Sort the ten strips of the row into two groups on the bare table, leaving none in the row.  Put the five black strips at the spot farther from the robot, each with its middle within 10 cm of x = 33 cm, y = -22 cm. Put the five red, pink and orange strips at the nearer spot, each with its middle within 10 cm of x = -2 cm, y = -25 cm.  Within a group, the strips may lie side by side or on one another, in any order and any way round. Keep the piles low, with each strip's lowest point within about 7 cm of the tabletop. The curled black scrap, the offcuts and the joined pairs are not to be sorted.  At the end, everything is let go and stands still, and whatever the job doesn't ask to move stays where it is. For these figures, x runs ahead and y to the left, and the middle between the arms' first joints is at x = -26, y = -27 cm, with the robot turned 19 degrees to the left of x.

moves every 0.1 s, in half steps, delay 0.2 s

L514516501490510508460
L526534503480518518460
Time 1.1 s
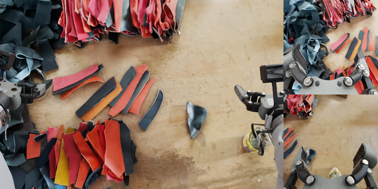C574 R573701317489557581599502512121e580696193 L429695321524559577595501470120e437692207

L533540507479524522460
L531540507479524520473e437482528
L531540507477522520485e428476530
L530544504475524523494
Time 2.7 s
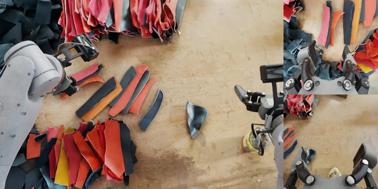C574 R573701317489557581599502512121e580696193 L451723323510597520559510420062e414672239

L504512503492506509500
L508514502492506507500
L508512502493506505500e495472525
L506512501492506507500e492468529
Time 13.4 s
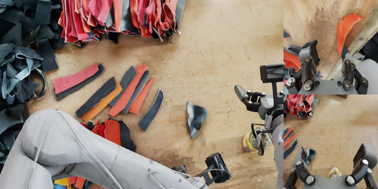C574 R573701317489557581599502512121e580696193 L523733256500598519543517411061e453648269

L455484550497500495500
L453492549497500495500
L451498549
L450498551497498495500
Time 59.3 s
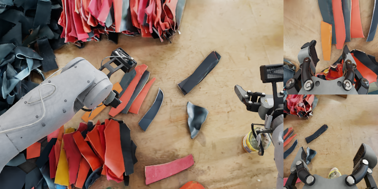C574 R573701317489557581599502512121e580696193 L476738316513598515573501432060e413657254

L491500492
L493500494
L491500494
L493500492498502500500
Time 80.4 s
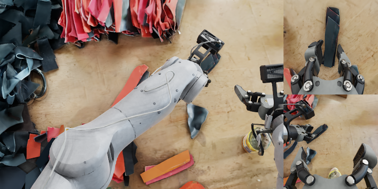C574 R573701317489557581599502512121e580696193 L543743337532587539579499438039e471657261

L498504500
L498504500
hold
hold
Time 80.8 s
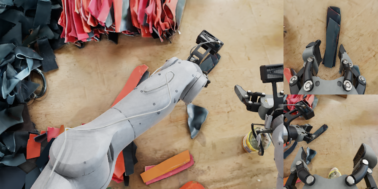C574 R573701317489557581599502512121e580696193 L543743337531587539579499438041e470657262

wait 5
L474468486489496502520
L448434473479492504520
L438438483482494500513
L439464489488498498500
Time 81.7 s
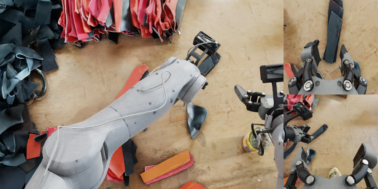C574 R573701317489557581599502512121e580696193 L536739333527591533581497442059e463657263

L431486488490496500500
L457490491494498501500
L459494489492498500500
L446496487490498500500
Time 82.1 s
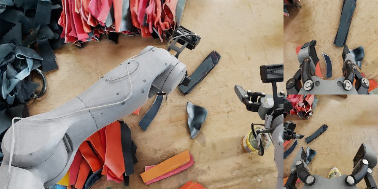C574 R573701317489557581599502512121e580696193 L524735332525593527583494444061e448655266

L426496491489496502500
L455496491492498500500e463508490
L459498489492498498500e468512489
L448502485490498500500
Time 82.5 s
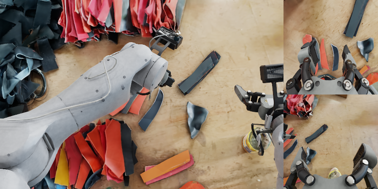C574 R573701317489557581599502512121e580696193 L512735330523595522584492447061e440655266

L431506488489496502500
L455500491492498500500
L465502491492498498500
L469502491494498499500
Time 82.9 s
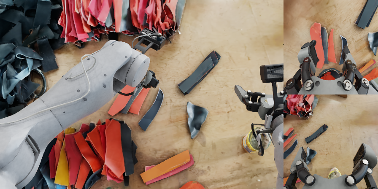C574 R573701317489557581599502512121e580696193 L500736328522596516586489450061e433656264

L467504491494498501500
L477502491494498501500
L485500495
L487500495496500499500
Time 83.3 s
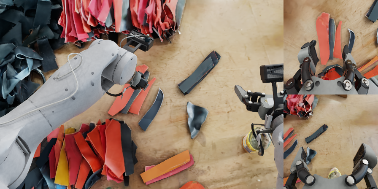C574 R573701317489557581599502512121e580696193 L494737327521597512587487452061e430656263

L489500496
L489500496
L486500497498498500500
L491500496496498499500
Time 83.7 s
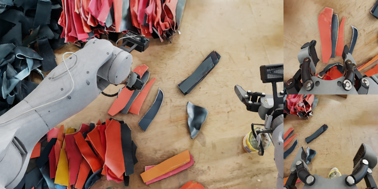C574 R573701317489557581599502512121e580696193 L491738326521597510587487452061e428656263

L495498497
L496498499
hold
hold
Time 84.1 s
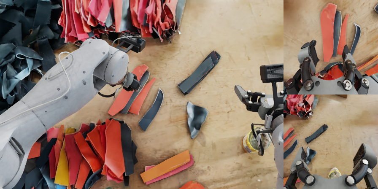C574 R573701317489557581599502512121e580696193 L490738325521597509587486453061e428656262

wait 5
L500510498491502502495
L498522498481504502495
L499526504479502502495
L497526504481500504495
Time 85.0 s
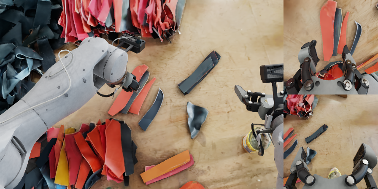C574 R573701317489557581599502512121e580696193 L490740324521598501586482452057e431656263

L497530504489500504495
L499532504498500502495
L498528502500500502495
L498524500500500502495
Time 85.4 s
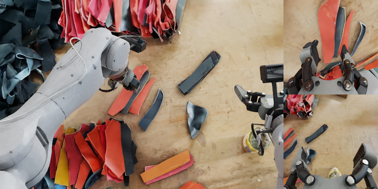C574 R573701317489557581599502512121e580696193 L490746325520598493586479453051e441656265

L498516500500500502495
L498514500500500502495
L498510500500500500495
L498506500500500500495
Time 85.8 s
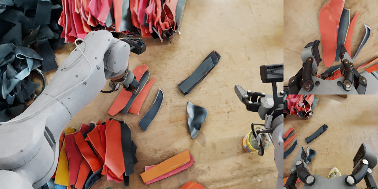C574 R573701317489557581599502512121e580696193 L490749325519598492586479453044e444657265

L498506500500500500495
L498506500500498502495
L498504498500498502495
L501504496500500500495
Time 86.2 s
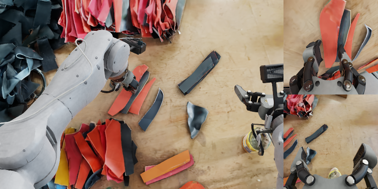C574 R573701317489557581599502512121e580696193 L489749326519598493586479454038e444657265

L501504496500502500495
L501504496500502500495
L501504496500500500495
L503504496500500500495
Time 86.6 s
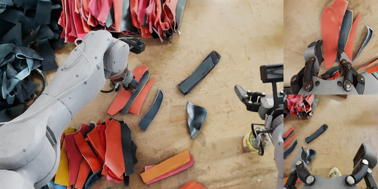C574 R573701317489557581599502512121e580696193 L489749326519598493586480454032e444657265

L503502496500500500495
L503502496500500500495
L503494496500500500508
L501484496
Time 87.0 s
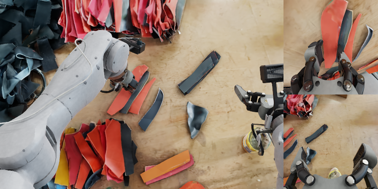C574 R573701317489557581599502512121e580696193 L489749326519598493586480454031e443657265

L500452500
L502426502
L504444509
L505476507
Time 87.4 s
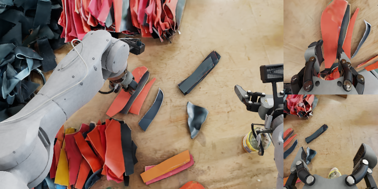C574 R573701317489557581599502512121e580696193 L489743324519598492587480454032e440656265

L502494502
L502494502
L502494502
L504496503
L502496502
hold
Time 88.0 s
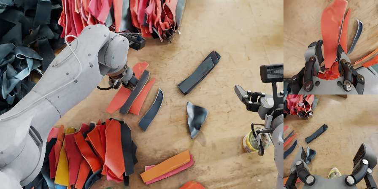C574 R573701317489557581599502512121e580696193 L489740325519598493586480454032e436654266

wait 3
L519474467504512503500
L536446436507524506500
L542456425507530504500
L536478434505524503500
L530490435505520503500
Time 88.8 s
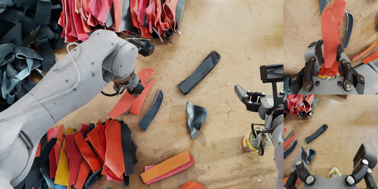C574 R573701317489557581599502512121e580696193 L495732315516598494580483443032e431653265

L521496457504512503500e489484504
L520500455502512502500e492482507
L523500450505516503500
L534500436505520503500
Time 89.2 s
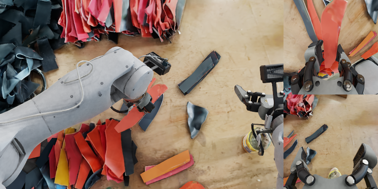C574 R573701317489557581599502512121e580696193 L500730305514599495575486435032e428652265

L524502456504514503500
L524504454504514503500
L528502445504516503500e509488508
L538502428504520503500e514486511
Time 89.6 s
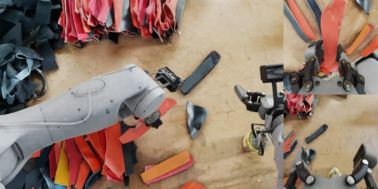C574 R573701317489557581599502512121e580696193 L505730296511599498568491427032e429651265

L523500458504514503500
L523502458504514501500
L527504448505516503500
L539504431505520503500
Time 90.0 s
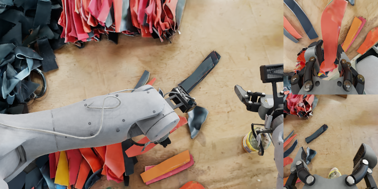C574 R573701317489557581599502512121e580696193 L511731285510600499560493420032e431650267

L526502454504514501500e522488511
L521516459504514501500e525490509
L521530457505516503500
L528536445503520505500
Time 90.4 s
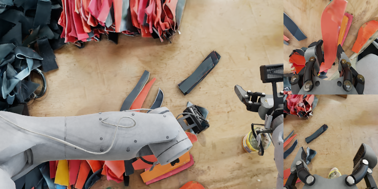C574 R573701317489557581599502512121e580696193 L516732275508600501552497415032e436650268

L518526463502512502500
L510530482
L503536495
L501538494
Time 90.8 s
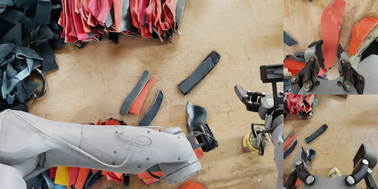C574 R573701317489557581599502512121e580696193 L521737267507600502544499410032e441652268

L501532496
L501526496
L500522498e510504500
L500520500e510502500
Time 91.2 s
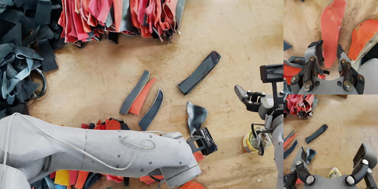C574 R573701317489557581599502512121e580696193 L521743266507600502544499410032e442654267

L500518502
L500516502
L500518500
L500514500
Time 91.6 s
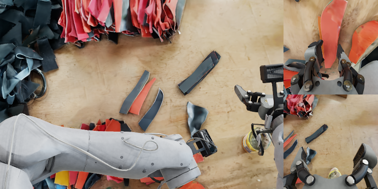C574 R573701317489557581599502512121e580696193 L522746265507600502544499410032e443655267

L500510502502500500514
L499506504502500500514
L497504504500500502510
L498504502
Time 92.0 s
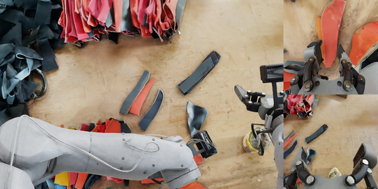C574 R573701317489557581599502512121e580696193 L522747265507600502543499410043e444656266

L499504504
hold
hold
hold
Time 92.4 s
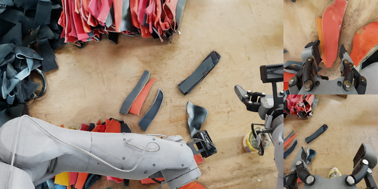C574 R573701317489557581599502512121e580696193 L522748266507600502544499410045e444655266

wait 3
L497458505501490496500
L493416513499478494500
L487408544500474490516
L477426571500472490516
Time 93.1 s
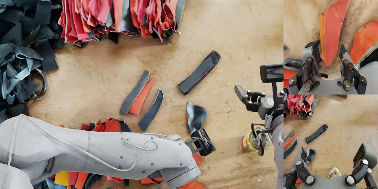C574 R573701317489557581599502512121e580696193 L520741266507600502551498414045e441654267

L467458577500476492510
L471480571502482492500
L470494567501482496500
L469496571499482496500
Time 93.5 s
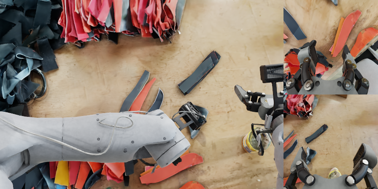C574 R573701317489557581599502512121e580696193 L515731280513599503563494423060e432649267

L471498571499484496500
L469500571501484496500
L469502569501484496500
L469504571499484496500
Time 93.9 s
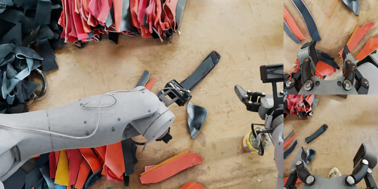C574 R573701317489557581599502512121e580696193 L509731293515599504571492430060e428648266

L469504571499484496500
L469508569501482496500e497514493
L470512567501482496500e500516492
L471514559499484496500
